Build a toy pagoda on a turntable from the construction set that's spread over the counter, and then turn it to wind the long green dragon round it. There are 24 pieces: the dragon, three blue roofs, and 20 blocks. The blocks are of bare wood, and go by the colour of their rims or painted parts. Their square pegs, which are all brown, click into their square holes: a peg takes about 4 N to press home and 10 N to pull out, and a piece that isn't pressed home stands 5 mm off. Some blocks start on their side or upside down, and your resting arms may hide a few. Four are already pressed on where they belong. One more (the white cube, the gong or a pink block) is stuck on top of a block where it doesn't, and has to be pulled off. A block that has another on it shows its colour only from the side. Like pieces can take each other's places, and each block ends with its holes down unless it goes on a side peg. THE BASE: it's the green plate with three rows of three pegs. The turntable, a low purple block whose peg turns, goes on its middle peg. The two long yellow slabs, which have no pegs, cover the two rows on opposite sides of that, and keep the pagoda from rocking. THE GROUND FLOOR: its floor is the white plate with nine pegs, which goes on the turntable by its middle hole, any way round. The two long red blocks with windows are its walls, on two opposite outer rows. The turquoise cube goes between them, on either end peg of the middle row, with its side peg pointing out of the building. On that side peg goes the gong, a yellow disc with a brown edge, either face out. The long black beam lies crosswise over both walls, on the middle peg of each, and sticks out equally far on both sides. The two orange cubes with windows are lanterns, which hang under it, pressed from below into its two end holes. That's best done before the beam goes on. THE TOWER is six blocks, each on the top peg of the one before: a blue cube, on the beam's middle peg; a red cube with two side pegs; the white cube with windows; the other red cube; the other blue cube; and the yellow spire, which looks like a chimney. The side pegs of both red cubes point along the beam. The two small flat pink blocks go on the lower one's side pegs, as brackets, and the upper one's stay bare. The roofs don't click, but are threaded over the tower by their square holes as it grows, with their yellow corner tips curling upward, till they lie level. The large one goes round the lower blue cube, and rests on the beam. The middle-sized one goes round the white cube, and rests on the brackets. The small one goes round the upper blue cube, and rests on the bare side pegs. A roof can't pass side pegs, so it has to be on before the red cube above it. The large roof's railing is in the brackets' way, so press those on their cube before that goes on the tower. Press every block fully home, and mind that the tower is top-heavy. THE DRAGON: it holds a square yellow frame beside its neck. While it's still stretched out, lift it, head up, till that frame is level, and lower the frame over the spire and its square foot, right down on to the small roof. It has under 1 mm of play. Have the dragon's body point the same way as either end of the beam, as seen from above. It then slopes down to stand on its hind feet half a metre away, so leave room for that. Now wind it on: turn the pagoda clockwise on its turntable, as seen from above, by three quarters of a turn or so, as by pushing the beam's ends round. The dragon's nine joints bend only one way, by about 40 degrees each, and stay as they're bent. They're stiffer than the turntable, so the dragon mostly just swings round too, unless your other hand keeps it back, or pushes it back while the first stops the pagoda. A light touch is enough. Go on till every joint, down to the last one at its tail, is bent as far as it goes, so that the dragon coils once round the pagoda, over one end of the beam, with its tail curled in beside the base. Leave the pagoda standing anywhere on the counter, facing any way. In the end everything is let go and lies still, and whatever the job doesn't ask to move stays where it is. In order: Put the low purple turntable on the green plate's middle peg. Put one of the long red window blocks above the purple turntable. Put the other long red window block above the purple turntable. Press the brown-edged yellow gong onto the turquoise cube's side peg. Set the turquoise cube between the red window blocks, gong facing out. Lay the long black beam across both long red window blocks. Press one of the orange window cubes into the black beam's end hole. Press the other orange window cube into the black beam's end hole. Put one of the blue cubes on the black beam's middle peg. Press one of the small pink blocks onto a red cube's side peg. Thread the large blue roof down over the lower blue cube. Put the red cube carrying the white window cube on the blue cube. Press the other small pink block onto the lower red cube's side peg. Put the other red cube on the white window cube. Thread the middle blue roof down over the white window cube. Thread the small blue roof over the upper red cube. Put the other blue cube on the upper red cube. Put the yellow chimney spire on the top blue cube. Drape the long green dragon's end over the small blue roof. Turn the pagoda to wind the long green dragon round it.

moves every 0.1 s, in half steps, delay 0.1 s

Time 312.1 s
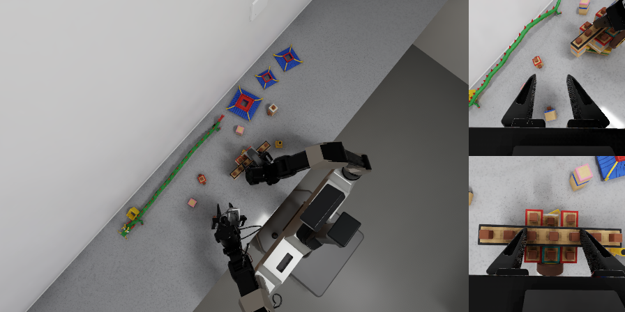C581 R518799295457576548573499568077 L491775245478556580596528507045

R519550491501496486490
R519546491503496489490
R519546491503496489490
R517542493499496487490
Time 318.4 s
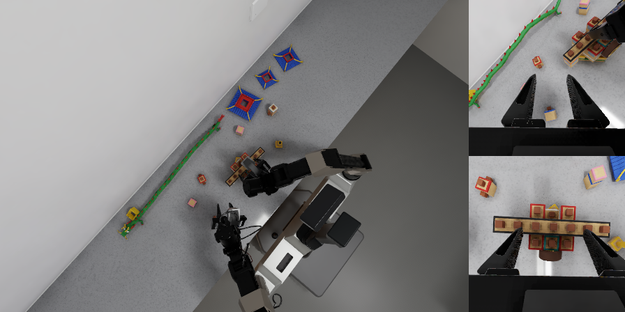C581 R513789284450576543565500576091 L491775245478556580596528507045

R496518640507488507465
R498534649508490506465
R501546636507490507478
R501552628507492507495
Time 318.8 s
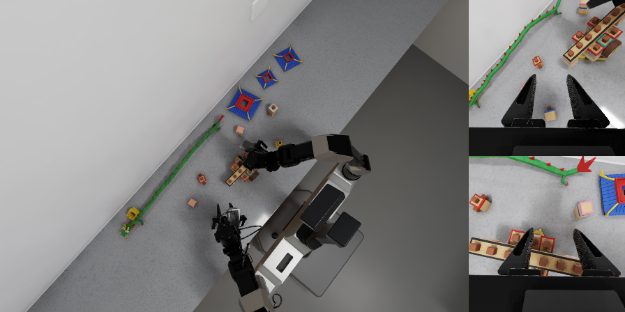C581 R510794308439570537553502584057 L491775245478556580596528507045

R503556618507492505500
R504556606505494503500
R506554588504496502500
R505546575504498502500
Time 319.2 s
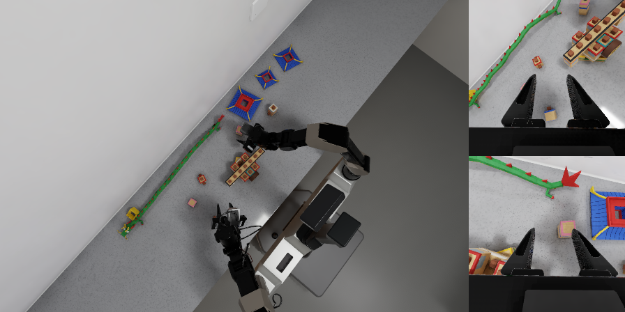C581 R508803325433566533545502589056 L491775245478556580596528507045

R508526549
R511512528
R509502513
R505498512
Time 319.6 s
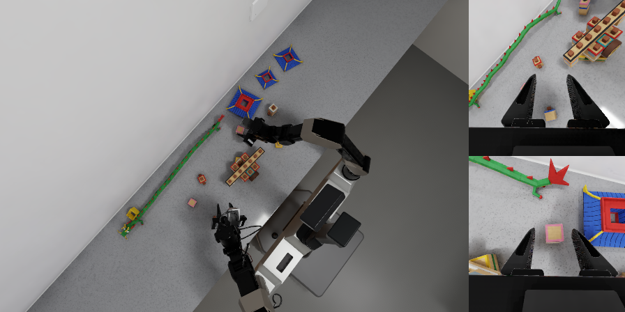C581 R508807331432565534545501589056 L491775245478556580596528507045

R506498513
R508498512
R508498512
R508498512
R508498512
R508498512
R506498510
R506498510
R505498509
R505498509
R505498509
R505498509
R505498509
R504498504
R504500504
R503502503
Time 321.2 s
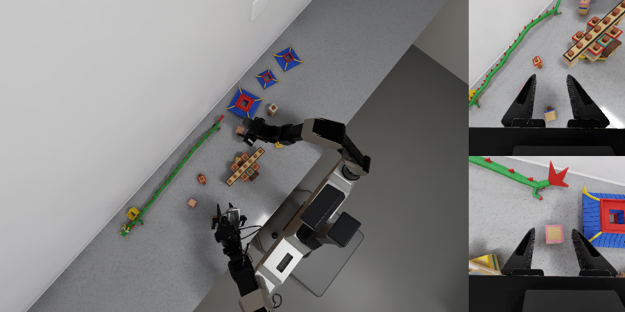C581 R508807331432565534545501589056 L491775245478556580596528507045

R503502503
R503502503
R501502504
R501502504
R503502503
R503502503
R503502503
R502516506501492499500
R504532507503482500500
R506554510501488499500
R508572509
R506570500
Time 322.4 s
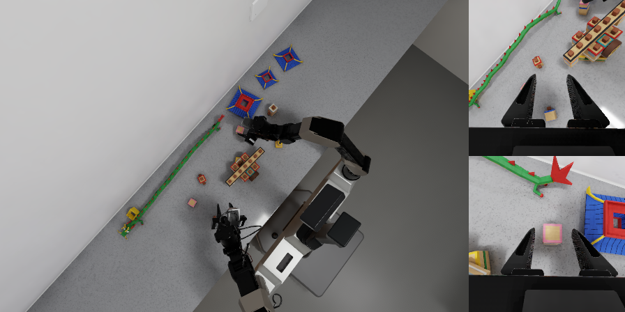C581 R508814332429564529538499593056 L491775245478556580596528507045

R504562499
R504546502
R503536503
R503520503
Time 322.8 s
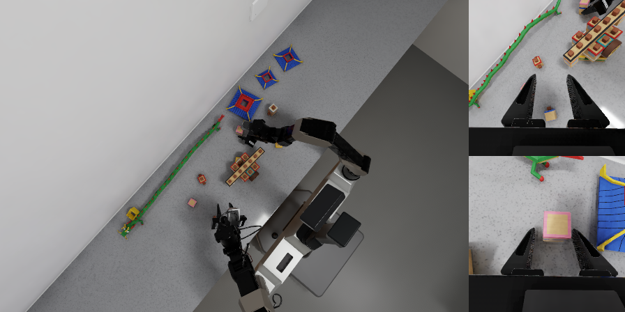C581 R509823332430565529538499593056 L491775245478556580596528507045

R501510501
R501504501
hold
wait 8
R501502501500500500460
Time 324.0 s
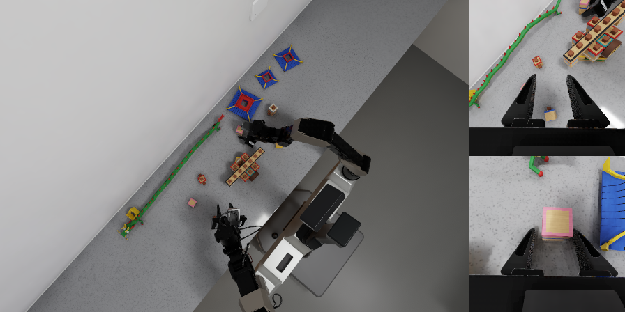C581 R509824332430565529538499593056 L491775245478556580596528507045

R501502501500500500460
R500500500500500500460
R500500500500500500470
R500500500500500500470
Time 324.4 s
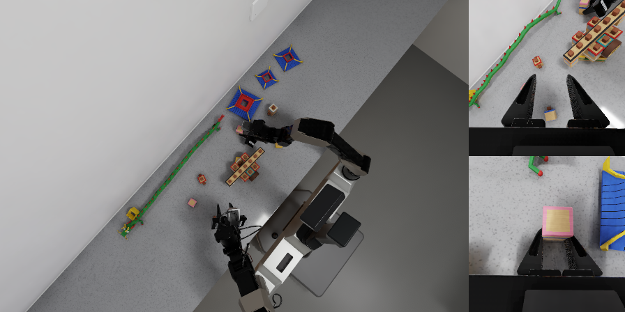C581 R509824332430565529538499593031 L491775245478556580596528507045

R500500500500500500470
R500480500
R500460500
R499444501
R494436500
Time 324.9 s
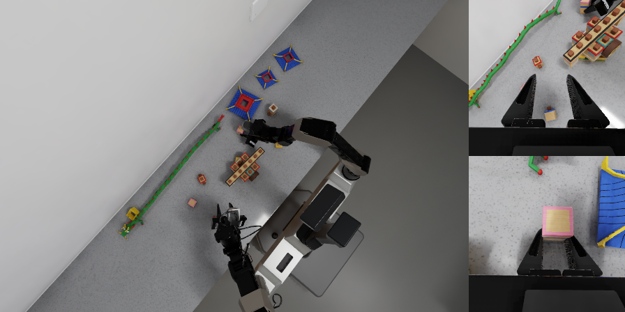C581 R510820332431566529538499593031 L491775245478556580596528507045

R494456500
R496478498
R499494499
hold
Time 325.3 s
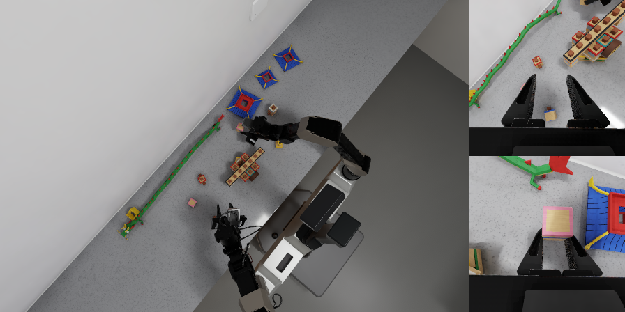C581 R510815332430565529538499593031 L491775245478556580596528507045

hold
hold
hold
hold
R498480491501500501490 L496484496500496494510
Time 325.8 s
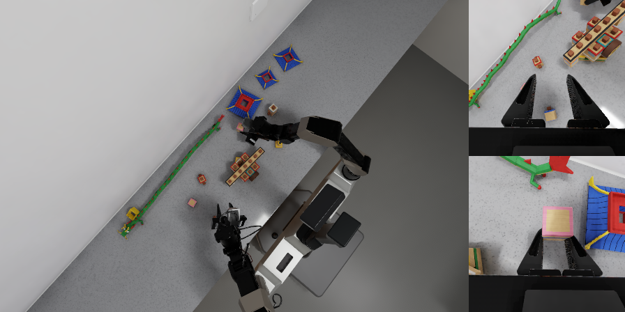C581 R510815333430565529538499593031 L491775245478556580596528507045

R495462483504498502490 L491466492499494487510
R490448477504496504490 L486450491501494486506
R487442477505496506490 L484446491501492486500
R490444474507496505490 L485450486498492480500
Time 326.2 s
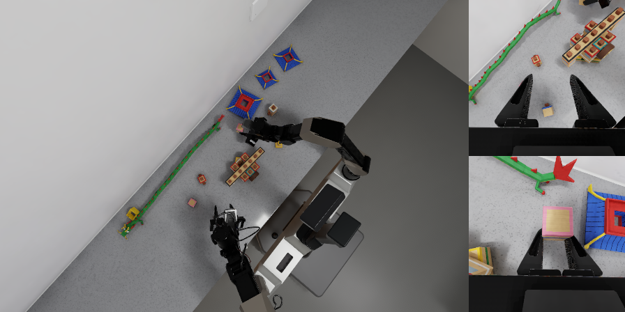C581 R509808330429564530537498593031 L490768243481560578598519509055

R489446467510494505490 L485452486496492477500
R481434445515490508490 L484462485492490467500
R475426426518488511490 L484474488488490460500
R464428393523482514490 L479496492484486455500
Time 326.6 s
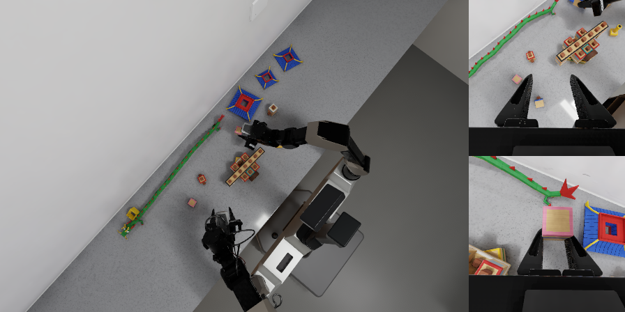C581 R506796321426558533533490594031 L490760240493566574599497513055

R459436373530478516490 L478510496480482451500
R456458357532476517490 L476522497479478449500
R455480353532476517490 L474526501479476452500
R456506352533476516490 L476526503479476452500
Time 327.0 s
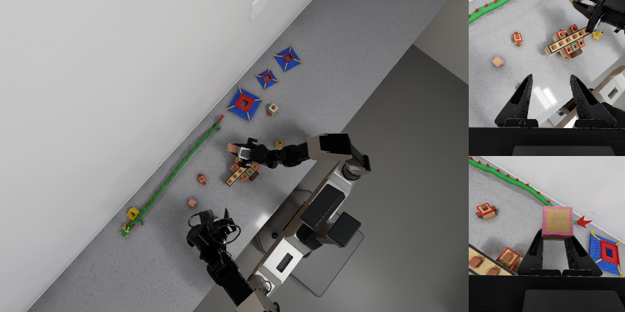C581 R498785301416542534525473593031 L488761239506574567592470526055

R458520350533476516490 L479524503479474452500
R460526359532478515490 L480522504479474452500
R461530366529480514490 L483522505482474452500
R461526369529480517490 L483528505482474452500
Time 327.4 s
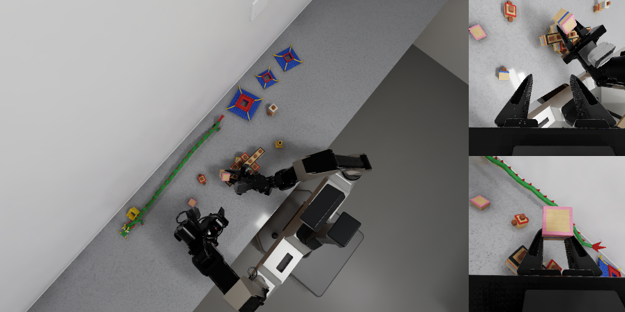C581 R489789271407524528513450586031 L485763239522578559568444548055

R461526369529480517490 L484534501480474451500
R470526391523484511490 L485548498480476451500
R475520412518488511490 L482558495480476451500
R487504455508494509490 L483564493479478452500
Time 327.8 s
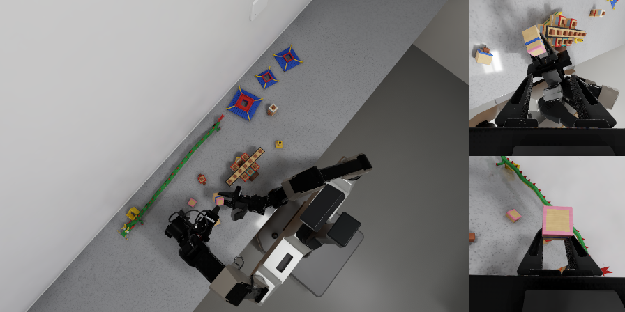C581 R482795249403512520508436576031 L484769239538574555538433563055

R495496486 L485566492480480456500
R499492499 L489560494481484463500
R500492500 L493552493483486469500
R500494500 L497532497491492481500
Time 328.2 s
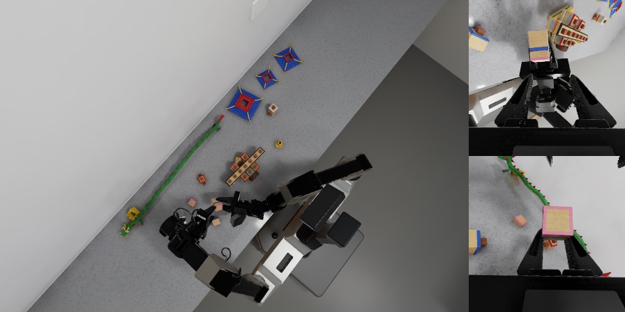C581 R482795247402510520509436576031 L482779238550569552514434574055

R500494500 L499516499496496493500
R500496500 L500504500
R500496500 L500500500
R500496500
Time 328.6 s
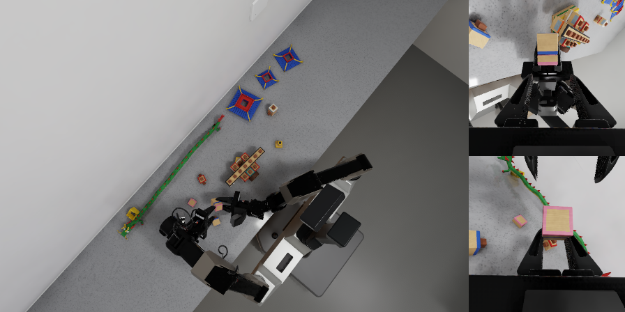C581 R482795247402510520509436576031 L482781238551569552511435575055

R500496500
R499494501
R499496501
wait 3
L504518507498502494500
L509534516495504491500
L517542519495504491500
L527540521496504496500
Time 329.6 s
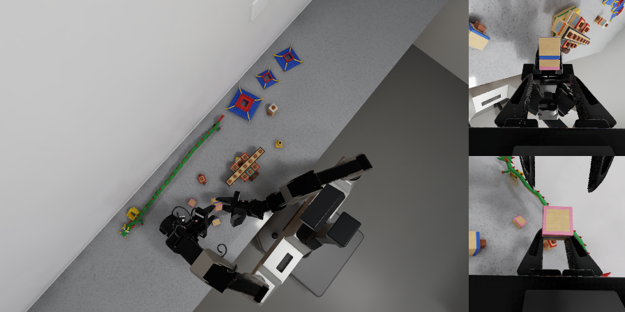C581 R482795247402509520509436576031 L482785240553568551509436576055

L527528516
L525516513
L515506508
L508502503
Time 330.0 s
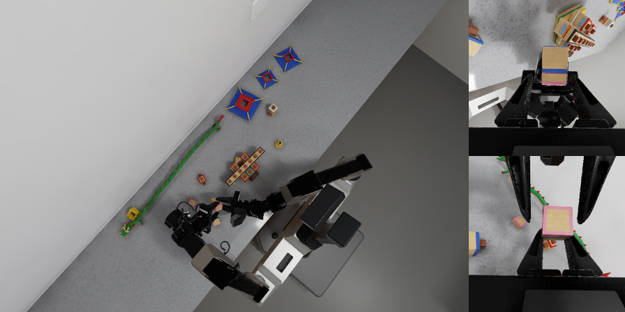C581 R482794247402509520509436576031 L486789242554568550509437577055

L504500502
hold
hold
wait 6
L500500500500500500460
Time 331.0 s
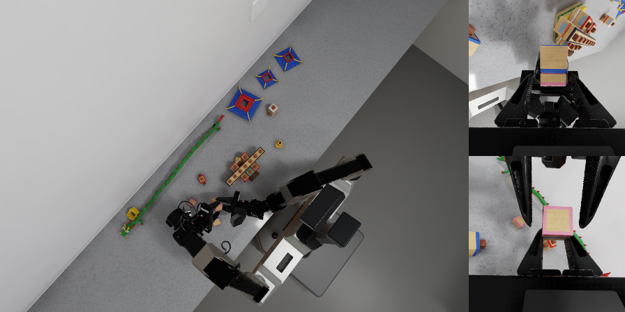C581 R482794247402509520509436576031 L486789242555568549509436577055

L500500500500500500460
L500500500500500500460
L500500500500500500470
L500500500500500500470
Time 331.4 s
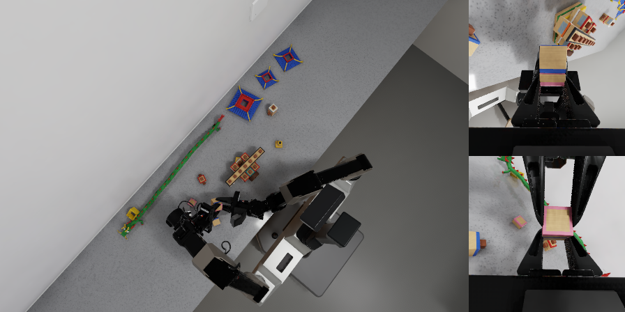C581 R482794247402509519509436576031 L486789242555567550509436577031

L500500500500500500470
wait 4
R499514511502504496490 L504496496500502497490
R500528521503506492490 L509494495499500496490
R500536524505506490490 L510492494498500494490
R498540531506508489490 L512490495
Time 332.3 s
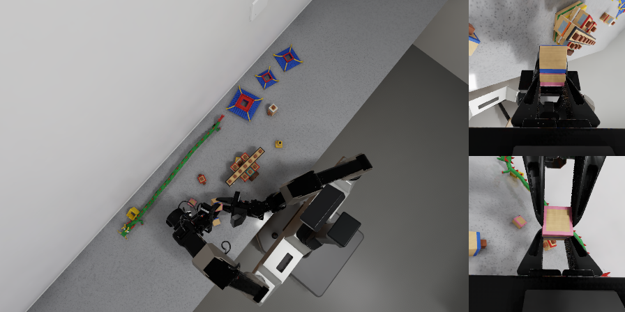C581 R482794247402509520509436576031 L486789242555567549509436577031

R497542535505510488490 L515490492498500494490
R496548538506510486490 L516488491498500491490
R496552541506510486490 L519488491498500491490
R496556544506512486490 L520486490496500490490
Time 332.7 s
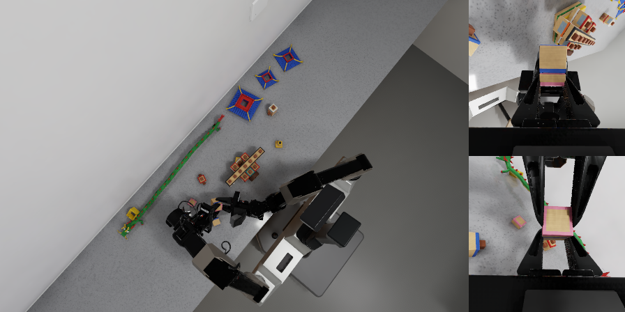C581 R482794247403510520510436576031 L486789242555567550510436576031

R497562548507512483490 L523486490496500490490
R497566551508512482490 L523484490496500490490
R496568552508512482490 L526482487496500490490
R493562549506510486490 L522482489499500493490
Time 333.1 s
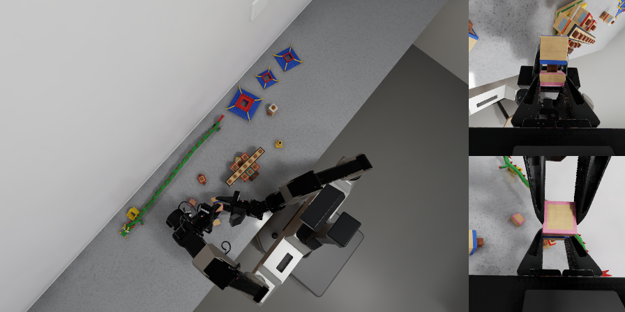C581 R481800253405515526510433574031 L489787241558566548506437578031

R498528518503502495490 L507490493
R499512501 L505492493
R500508500 L503494495
R500508500 L500496497
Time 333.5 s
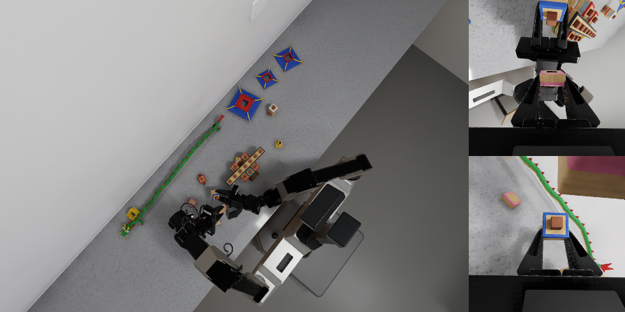C581 R481805256406517528509432573031 L490786240558565549506437577031

R500508497
R500508497
R500508497
R501508499
R501508499
R501508499
R501508499
R500508497
R499506499
R500506500
hold
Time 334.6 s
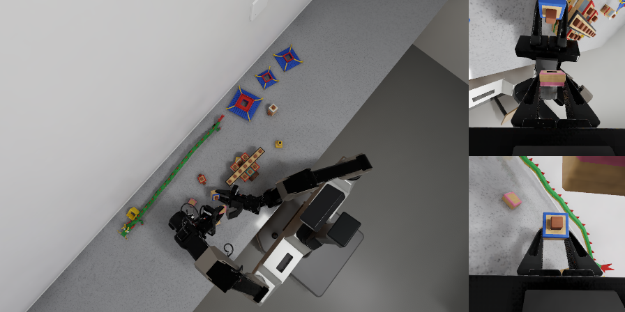C581 R480805256405517528509432573031 L490785240558565549506437577031

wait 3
R508490506495494494490
R516476512491490490490
R521458524491490490490
R521454530491490490490
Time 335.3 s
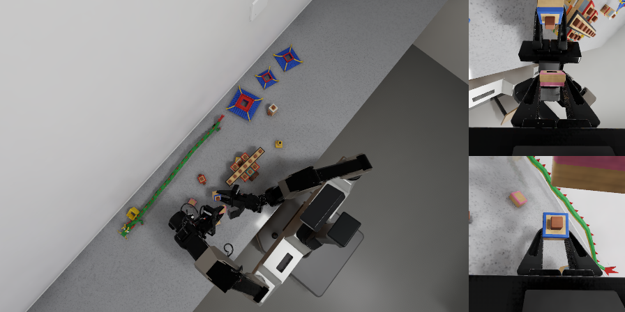C581 R483802256405524520500435576031 L490785240558565549506437577031

R525458531488490487490
R528462531485488484490
R532456536484484482490
R536450543483482481490
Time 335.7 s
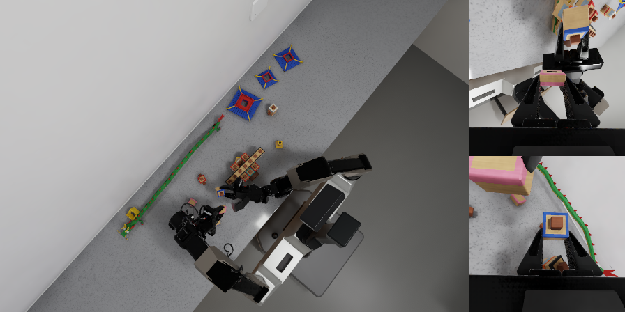C581 R488795260407536506484444581031 L490785240558565549506437577031

R541450549482482476490
R545454551480480475490
R549464555476476473490
R554472561473474470490
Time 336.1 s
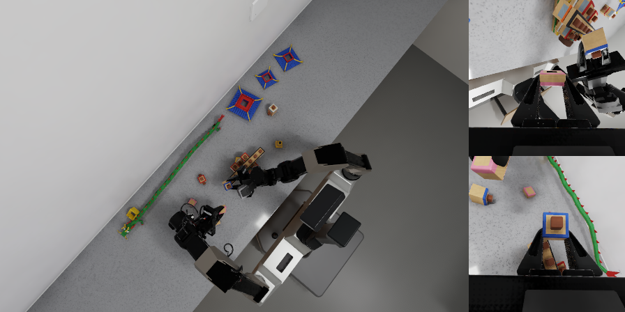C581 R498788267416552482459462583031 L490785240558565549506437577031

R557488567474474467490
R557496567474474467490
R550510562476476470490
R545518559478480472490
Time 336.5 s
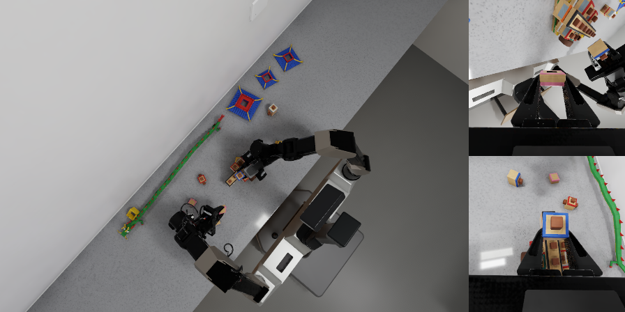C581 R510787278437563455436489576031 L490785240558565549506437577031

R530530543484488479490
R515538532492494488490
R506536516498496494490
R504534507
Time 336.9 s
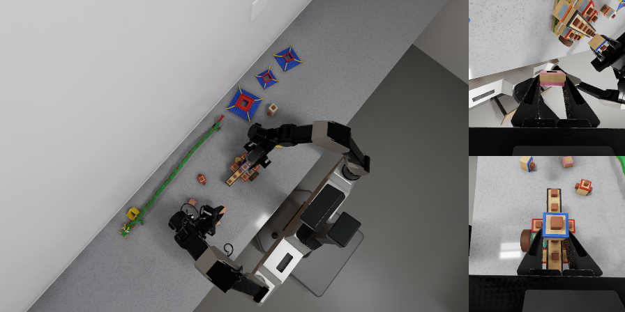C581 R514793284446565446430501571031 L490785240558565549506437577031

R503518503
R501508501
R498500504
hold
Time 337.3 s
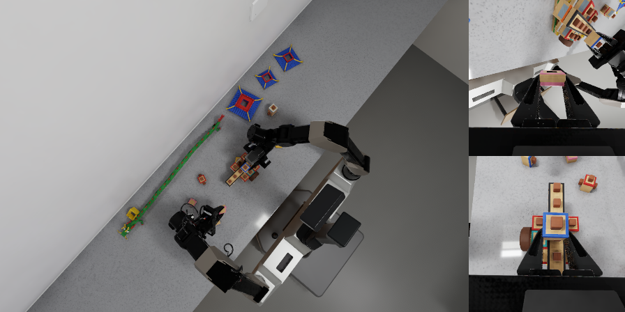C581 R514795284447565446430502571031 L490785240558565549506437577031

hold
hold
R500504503
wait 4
R501500504
R502502511
R502504514501500501490
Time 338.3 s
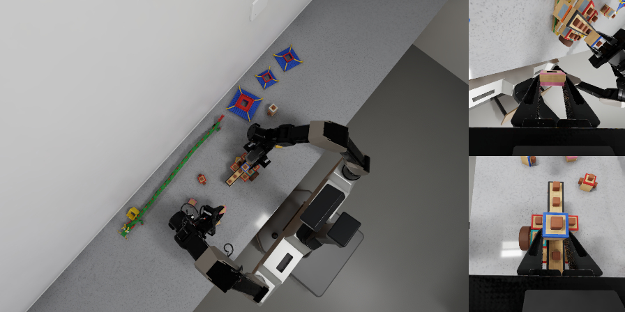C581 R514795285447565446430502571031 L490785240558565549506437577031

R503506513
R502504506
R501502501
R500500500
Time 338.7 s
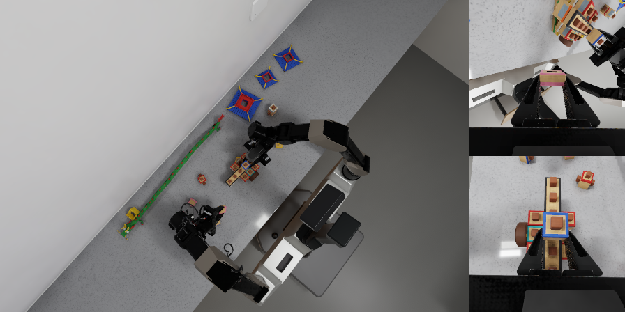C581 R514795287446565446430501571031 L490785240558565549506437577031

hold
R501504501
R503508500503502500490
R504512502
R504512499
R499508499
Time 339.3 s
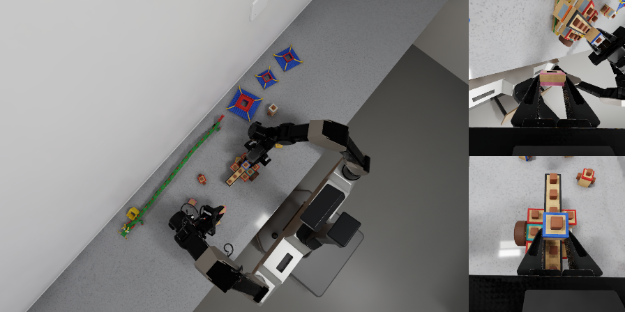C581 R515797287445565447430500571031 L490785240558565549506437577031

R496508498
R499506501
R504506504
R510502502
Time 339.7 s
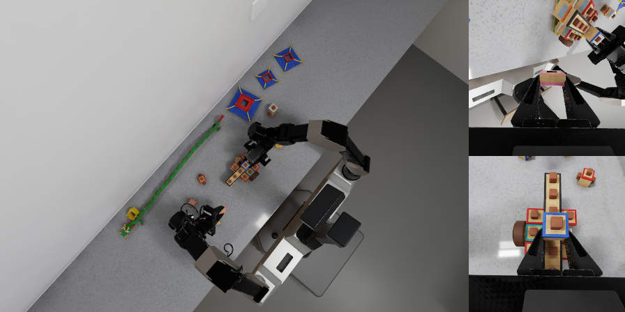C581 R514798287446565447430500571031 L490785240558565549506437577031

R510500499
R504500496
R500500494
R500500497
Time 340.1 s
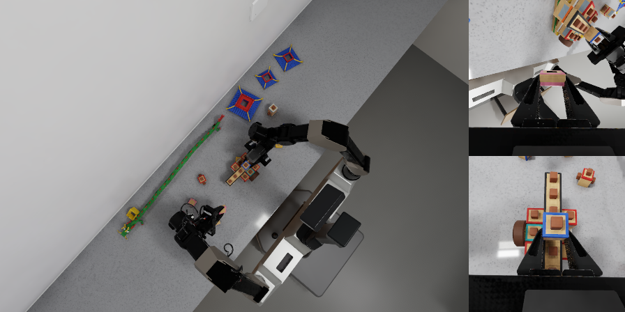C581 R515798287445565447430499571031 L490785240558565549506437577031

R500500503
hold
R504502499
R503504497
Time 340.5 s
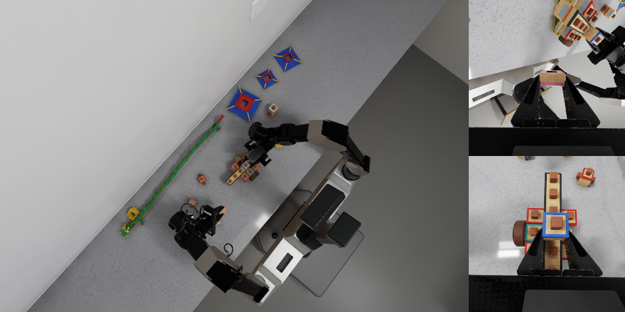C581 R515798287445565447430499571031 L490785240558565549506437577031

R503504497
R503502497
R503502497
R503504497
R503504497
R503504497
R503502497
R503504497
R504502499
R503502500
R504514499499500496490
R510526499500500492490
R511534501500502492490
R513540502502502490490
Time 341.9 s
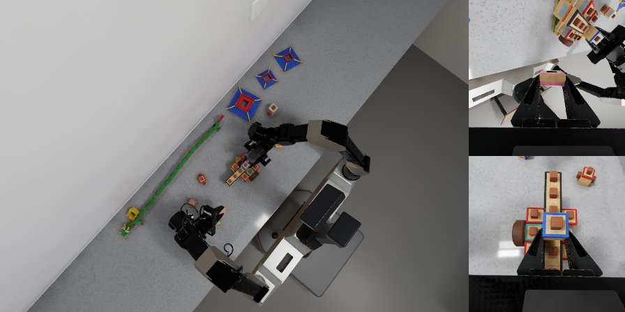C581 R515799287445565447430499571031 L490785240558565549506437577031

R513536502501502489490
R513532502501502489490
R513528502502502490490
R513528502502502490490
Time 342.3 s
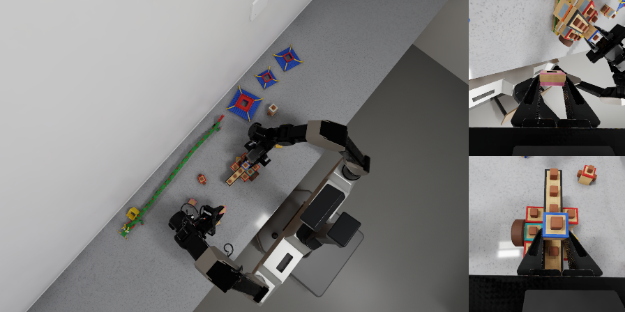C581 R515800287445565447430500572031 L490785240558565549506437577031

R504508502502500496490
R497488500500500503490
R497490500
R500494500
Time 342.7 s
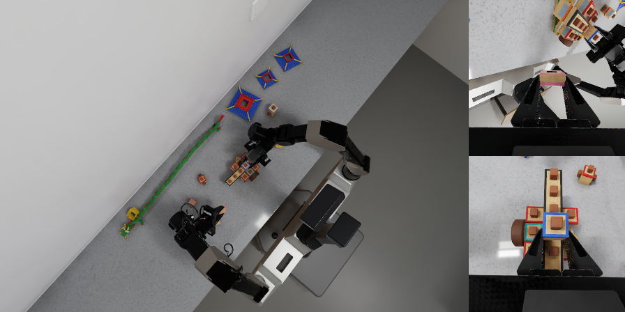C581 R515800287445565447430500572031 L490785240558565549506437577031

R500496500
R500496500
R500496500
R500496500
R500496500
R500496500
R500496500
R500496500
R500496500
R500496500
R500496500
R500498500500492500490
R501500499500484500490
R501502499499478499490
R499502499499472499490
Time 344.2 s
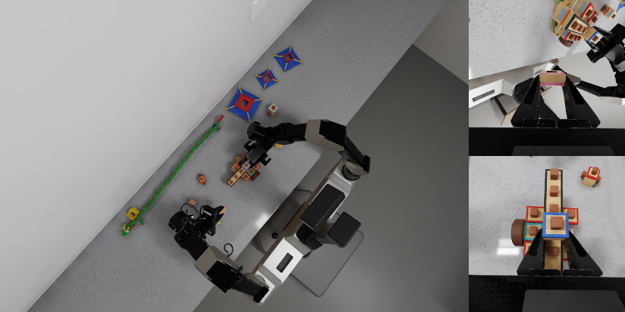C581 R515800287450565442423499564031 L490785240558565549506437577031

R499504501499476499490
R497502503499480499490
R497502503500488500490
hold
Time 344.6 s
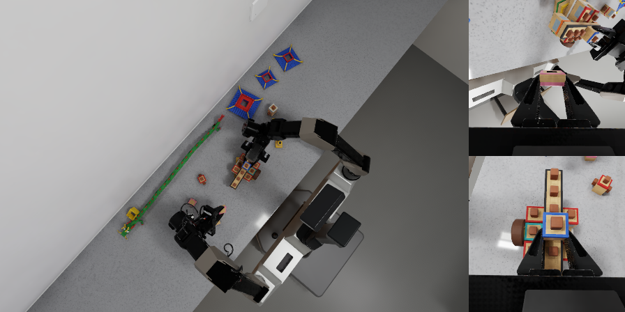C581 R515800287460565435415500553031 L490785240558565549506437577031

R497500500500500500515
R499500501500500500515
R500502500500500500513
hold
